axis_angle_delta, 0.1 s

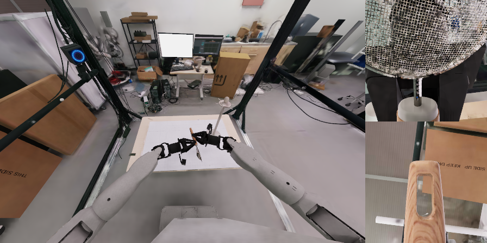R 509 -13 287, 26 96 2, 12 -1 -99, 23. L 462 -12 280, 25 -97 4, 17 0 -99, 22. Base. Camera 161 57 825, 65 0 -76, 0 -100 0

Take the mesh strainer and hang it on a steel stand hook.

right position: 0.0 0.0 0.0; gripper: 0.0
left position: 0.0 0.0 0.0; rotation: 0.26 0.95 -0.17 0.1; gripper: 5.4
base: 0.0 0.0 0.0
